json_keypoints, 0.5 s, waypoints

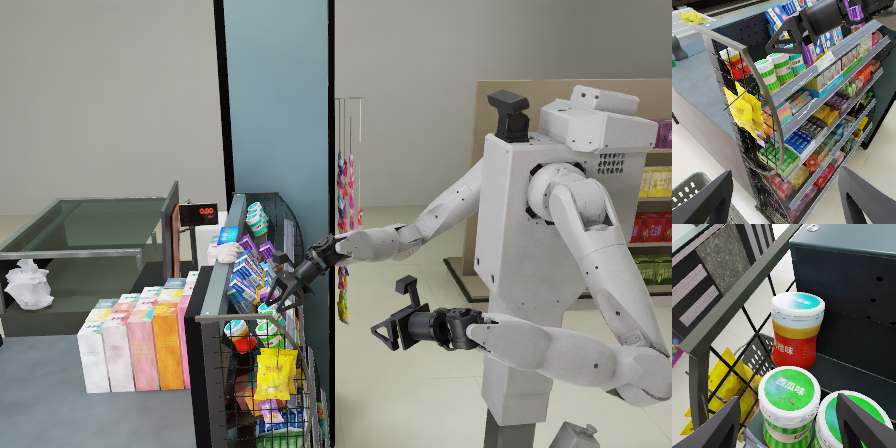R 753 142 125, 73 47 -50, 44 -88 -18, 59. L 519 403 200, 58 -74 -34, -79 -62 1, 65. Base. Camera 766 1515 846, -12 -93 -34, -99 12 0
{"right": {"points": [665.9, 86.1, 185.0, 735.8, 177.0, 132.2, 770.9, 107.7, 118.3]}, "left": {"points": [449.3, 491.9, 240.3, 485.5, 376.7, 200.2, 552.3, 429.1, 199.6]}, "base": [0.0, 0.0, 0.000]}

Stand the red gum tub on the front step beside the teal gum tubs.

{"right": {"points": [735.6, 72.3, 171.5, 791.2, 173.3, 119.8, 832.2, 108.9, 98.8]}, "left": {"points": [449.3, 492.2, 241.4, 485.3, 376.8, 200.9, 552.7, 430.1, 200.3]}}
